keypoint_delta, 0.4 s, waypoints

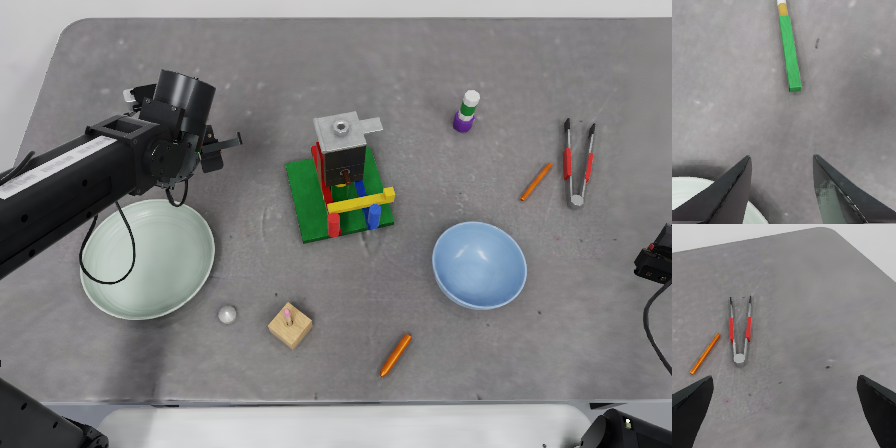R 410 487 227, 32 50 80, 93 0 -37, 84. L -222 598 424, -21 79 58, 95 3 31, 34. Camera 713, 0 89 46, 100 0 0

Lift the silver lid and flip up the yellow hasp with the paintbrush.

R500500500 L487580604489495505485498490
